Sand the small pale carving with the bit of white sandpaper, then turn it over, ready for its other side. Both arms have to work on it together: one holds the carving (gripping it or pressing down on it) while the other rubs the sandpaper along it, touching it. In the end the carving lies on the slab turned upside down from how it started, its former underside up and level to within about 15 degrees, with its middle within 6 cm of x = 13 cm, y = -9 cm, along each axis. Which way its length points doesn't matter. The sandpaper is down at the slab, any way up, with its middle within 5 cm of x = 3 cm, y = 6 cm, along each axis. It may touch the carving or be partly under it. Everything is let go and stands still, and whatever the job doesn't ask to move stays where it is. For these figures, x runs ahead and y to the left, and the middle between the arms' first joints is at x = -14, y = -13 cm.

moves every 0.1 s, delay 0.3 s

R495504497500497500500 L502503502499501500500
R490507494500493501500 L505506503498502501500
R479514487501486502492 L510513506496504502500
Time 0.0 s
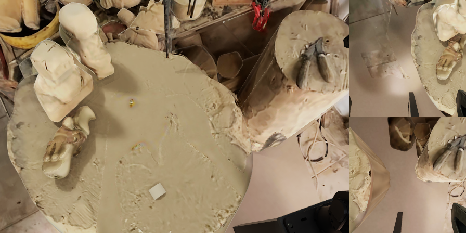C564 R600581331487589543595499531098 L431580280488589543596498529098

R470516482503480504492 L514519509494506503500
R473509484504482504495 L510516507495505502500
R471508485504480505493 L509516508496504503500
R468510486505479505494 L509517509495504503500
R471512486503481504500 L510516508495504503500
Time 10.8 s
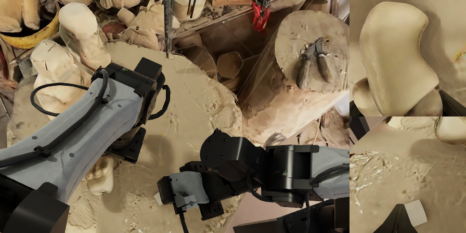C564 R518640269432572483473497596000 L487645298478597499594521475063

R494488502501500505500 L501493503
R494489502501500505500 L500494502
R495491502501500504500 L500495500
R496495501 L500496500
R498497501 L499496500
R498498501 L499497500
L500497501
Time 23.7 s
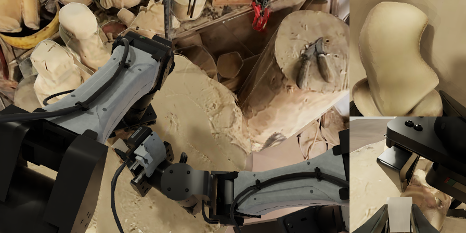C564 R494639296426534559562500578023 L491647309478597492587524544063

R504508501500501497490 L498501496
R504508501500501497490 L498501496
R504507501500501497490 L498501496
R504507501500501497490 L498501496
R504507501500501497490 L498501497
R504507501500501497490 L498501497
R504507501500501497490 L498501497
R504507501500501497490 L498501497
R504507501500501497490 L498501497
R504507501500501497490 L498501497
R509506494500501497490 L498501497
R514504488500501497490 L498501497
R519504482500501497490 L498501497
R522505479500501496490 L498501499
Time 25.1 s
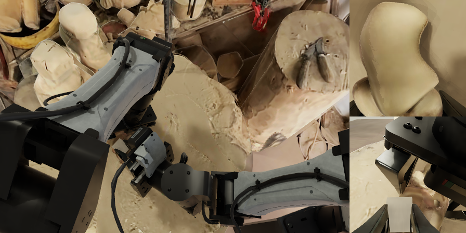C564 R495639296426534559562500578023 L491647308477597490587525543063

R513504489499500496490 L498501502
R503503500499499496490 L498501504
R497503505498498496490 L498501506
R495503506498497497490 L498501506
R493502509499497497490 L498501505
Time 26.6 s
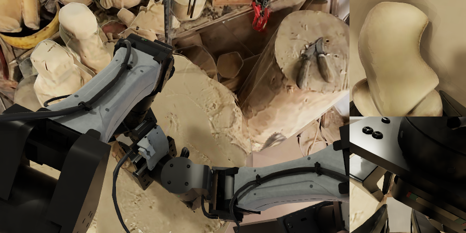C564 R496639300430534563567500575024 L491647306478597487587526542063

R511503466499494496490 L500500505
R501503480498494496490 L500500505
R494503491498494497490 L500500505
R491503497498494497490 L500500505
R489502499498493497490 L500500505
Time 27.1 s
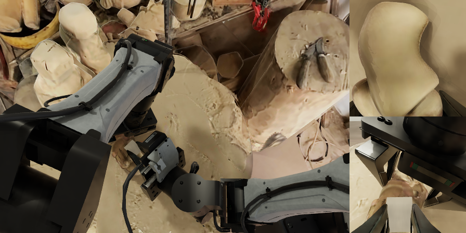C564 R501638295431533565568498573024 L491647306477596487587526542063

R487502500498493497490 L500500505
R486502503498493498490 L500500504
R484502506498493498490 L500500504
R484502508499494498490 L500500504
R483503510499494498490 L500500504
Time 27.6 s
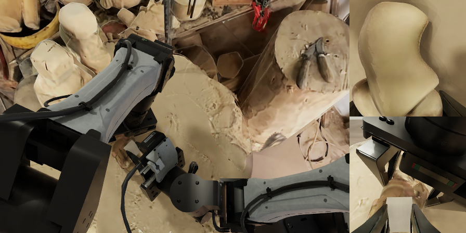C564 R500638295431534564568498574023 L491647306477596487587526542063

R484503510500494498490 L500500504
R490503500500494498490 L500500504
R496503491500494498490 L500500504
R504503478500494498490 L500500504
R510503468499494498490 L500500504
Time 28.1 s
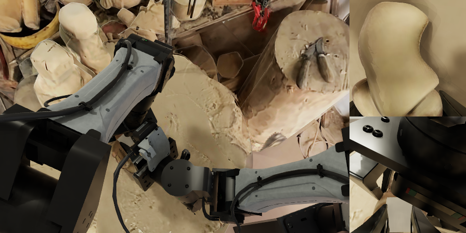C564 R497639300431535564568499574024 L491647306477596487587526542063

R513503465499494498490 L500500504
R511503465499493497490 L500500504
R501503480498493497490 L500500504
R494503491498493497490 L500500504
R490502497498493497490 L500500504
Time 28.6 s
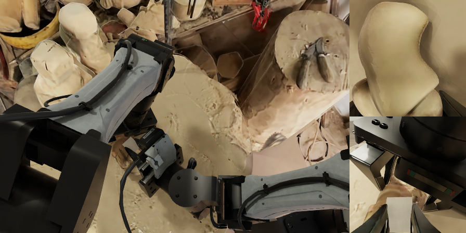C564 R500638296431533565568499573024 L491647306477596487587526542063

R488502498498493497490 L500500504
R486502501498493498490 L500500504
R485502503498493498490 L500500504
R484502506498493498490 L500500504
R484502508499493498490 L500500504
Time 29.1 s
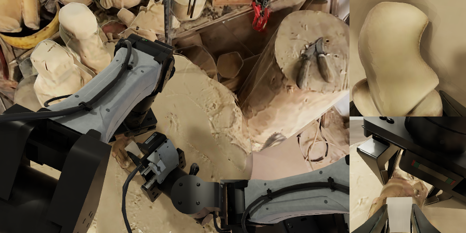C564 R501638295431533565568498573023 L491647306477596487587526542063

R484503510499494498490 L501500504
R484503510499494498490 L501500504
R490503500500494498490 L500501504
R496503490500494498490 L500501504
R504503478500494498490 L501501504
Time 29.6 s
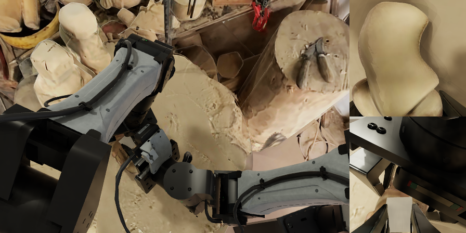C564 R497639299431534564567499574024 L491647306477596487587526542063

R510503469500494498490 L501500504
R509503471499494498490 L500500504
R507503470499494497490 L500500504
R505503472498493497490 L501500504
R504498475498493497490 L501500504
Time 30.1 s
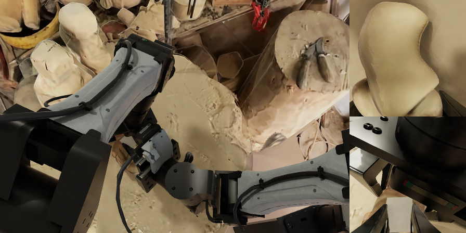C564 R499638298431533565568499573024 L491647306477596487587526542063

R502491478498493497490 L500500504
R499481477498493498490 L501500504
R498472474498493499490 L501500504
R495472476498493502490 L501501504
R492473482498494505490 L501500503
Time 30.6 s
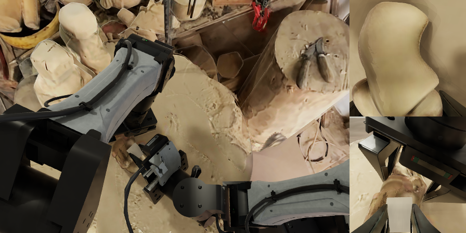C564 R502638293432535565568497573023 L491647306477596487587526542063

R488471489499496509490 L501500504
R487470491499496511490 L500501504
R486470492499496511490 L500500504
R486470492499496511490 L501500503
R486470492499496511490 L501501503
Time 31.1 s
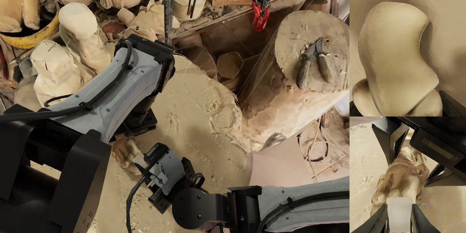C564 R505639289434543562565491575023 L491647306477596487587526542063

R486470493499497512490 L500500504
R486472496500498511490 L501500504
R488477499500499510490 L501500503
R490482500500500508490 L501501503
R493487501500500506490 L501500504
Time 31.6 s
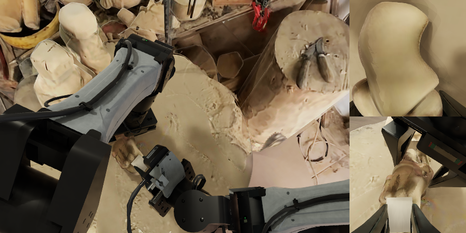C564 R505637287432542560563492577023 L491647306477596487587526542063

R496491501500500504490 L501500503
R498495501 L501500503
R499498501 L500501503
L500500503
L500500503
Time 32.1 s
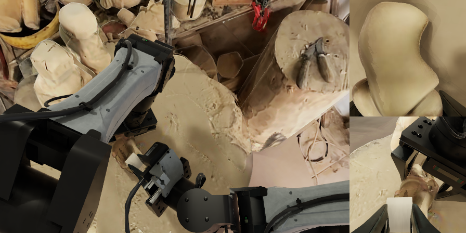C564 R502632287428537559563498578023 L491647306477596487587526542063

R501502501 L501500503
R501502501 L500500503
R501502501 L500500502
R501502501
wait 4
R501502500
hold
hold
R499504506
R497507511
R492511520
R488515526
R485520525
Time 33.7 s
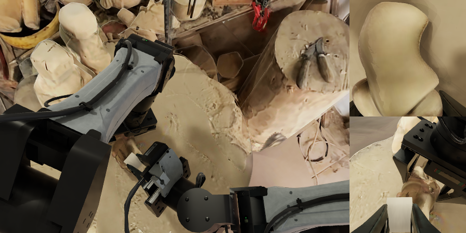C564 R501632287428537559563498578024 L491647306477596487587527542063

R484520521
R486517514
R488515511
R492513507
R495512504
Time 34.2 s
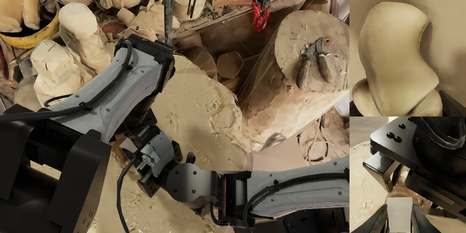C564 R498636296429537560564498577024 L491647306477596487587527542063

R499511498
R503510493
R509510486
R515512479
R516511479500501497490
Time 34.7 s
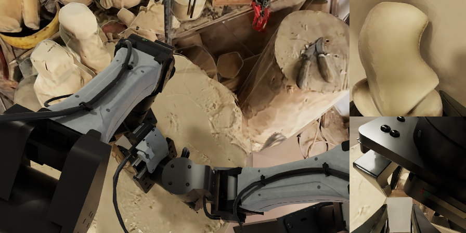C564 R496638298428536559563499578024 L491647306477596487587527542063

R516510482500502497490
R510509496499502497490
R506509507499503497490
R503508511499503497490
R501508512499502497490
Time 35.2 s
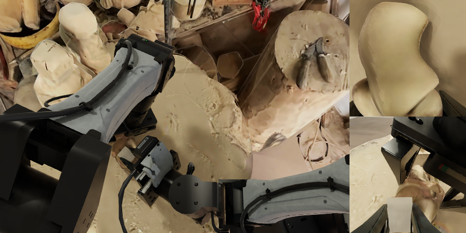C564 R498638291426535558561498579024 L491647306477596487587527542063

R499509513499502497490
R497509513499501497490
R494509512499501497490
R493511513499500496490
R493515514499500496490
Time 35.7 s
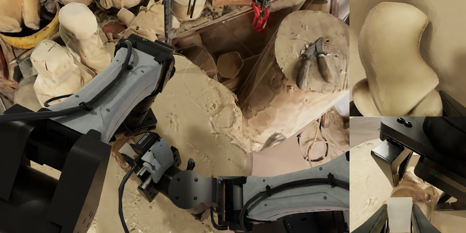C564 R498638294427535559563499578024 L491647306477596487587527542063

R494518514499500495490
R499519505499500495490
R504516496500500496490
R511513485500500497490
R517513478500500497490
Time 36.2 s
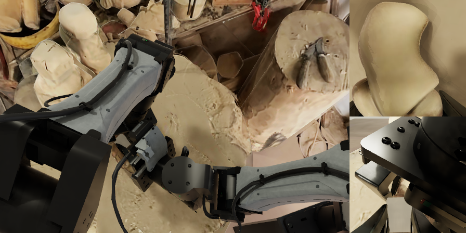C564 R495638299427535559563499578024 L491647306477596487587527542063

R519511475500501497490
R518510478499501497490
R512510493499502496490
R506509507499503497490
R503509512499503497490
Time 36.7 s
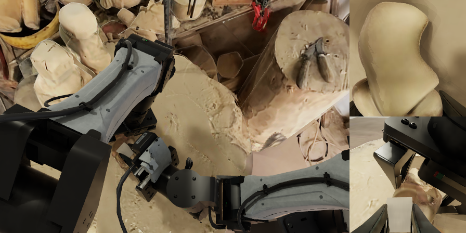C564 R497638293426534558562498579024 L491647306477596487587527542063

R501509513499503497490
R499509514499502497490
R496509512499501497490
R494510512499500497490
R493512513499500496490
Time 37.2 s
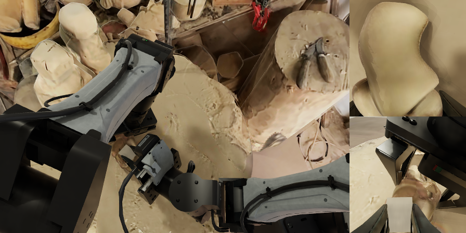C564 R498638293427535559562498578024 L491647306477596487587527542063

R494515514499500495490
R494517514499500495490
R499518504499500495490
R504517496500500496490
R511514486500500497490
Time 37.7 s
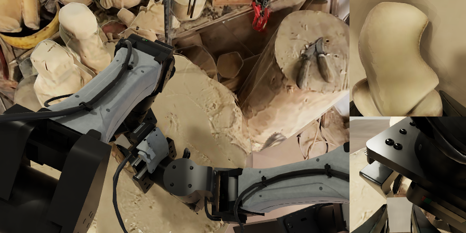C564 R495637298427534559563500578024 L491647306477596487587527542063

R517514478500501497490
R519512476500501497490
R518510478499501497490
R516504488499502497490
R513498495499503497490
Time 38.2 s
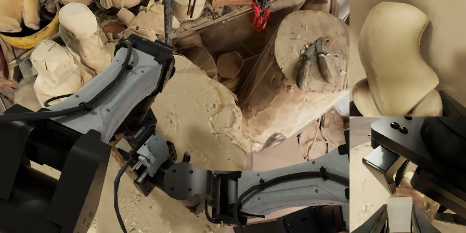C564 R496638295427535559562498578024 L491647306477596487587527542063

R513488492499503497490
R513479486499503498490
R511486487499503498490
R510497494499503497490
R509510501499504495490
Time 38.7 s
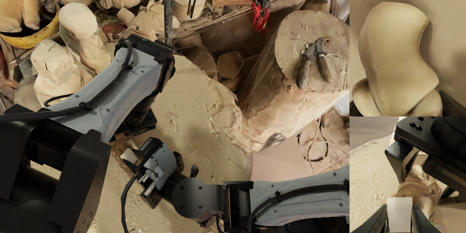C564 R499635289426535558561498579024 L491647306477596487587527542063

R508512503499504496490
R506508503499503497490
R505506502500503498490
R504506502
R503504501
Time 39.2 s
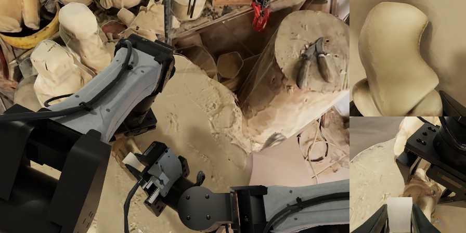C564 R501631286427536558561498579024 L491647306477596487587527542063

R502504500
R501504499
R501504498
R501504498
R501504499
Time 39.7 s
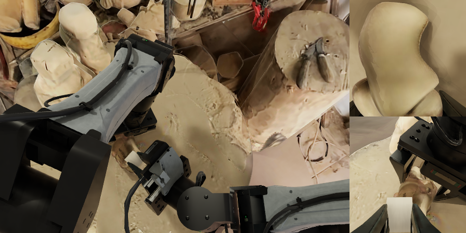C564 R502632287429536560564497577024 L491647306477596487587527542063

R501503500
R500503500
R500502500
hold
hold
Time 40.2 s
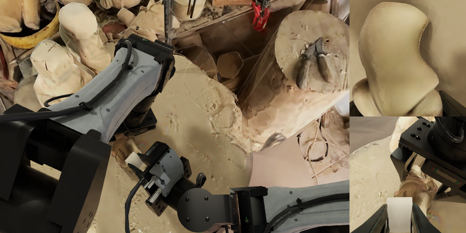C564 R502632287429537560563497577024 L491647306476596487587527542063

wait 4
R495500492499498499490
R490500483498496497490
R482502472496492494490 L501498500
R474501465495490493490 L501495500
R471502463494489492490 L501493500
R471510464492487488490 L501486501501500498490
R471518467490486484490 L502479502503501497490
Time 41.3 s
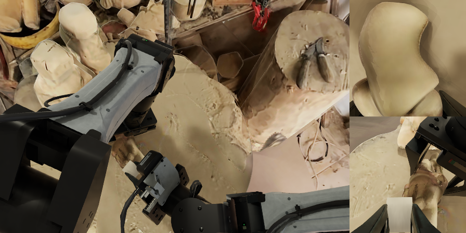C564 R500634282428541556560495580024 L491647306476596487587527542063

R479517476492488486490 L502479502503501497490
R481523482490488484490 L504472504507502493490
R482529486489487481490 L506465506511502489490
R481534491489487482490 L508462507515503484490
R486537496490489484490 L510459504517505480490
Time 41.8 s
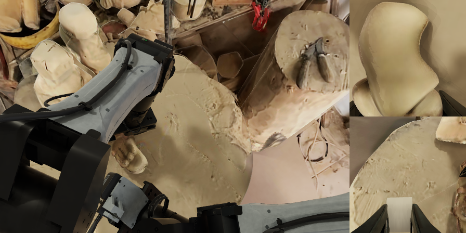C564 R488637271427554542547495588024 L491647307477597488587526542063

R496534499494492488490 L514460501517507477490
R498528498496494493490 L518461501518509476490
R497515497498496497490 L521462503519510475490
R495505499498497500490 L522462503520511475490
R496504500 L522460504521512474490
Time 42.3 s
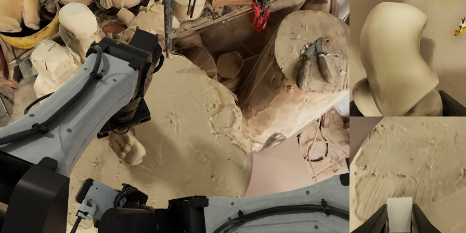C564 R484651268435571528537497593024 L490642311491599509590504544063

R497504500 L523458505522512474490
R497504500499498499519 L524455506523513474490
R498504501499498499519 L525454506524514475490
R498504501499498499517 L525452505524515475490
R499504501 L525450504525516475490
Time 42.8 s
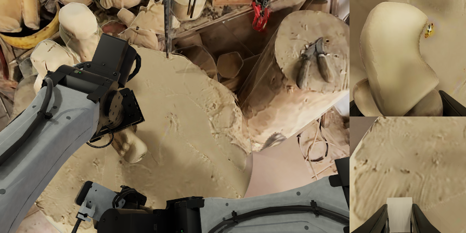C564 R483652267435571527536498593024 L490636312513594531590476536063

R500504501 L525448503526517475490
R501504501 L525446503527517475490
R504498500 L526444502528518475490
R506492500 L526441501529519475490
R513479500498499499511 L526440500529519476490
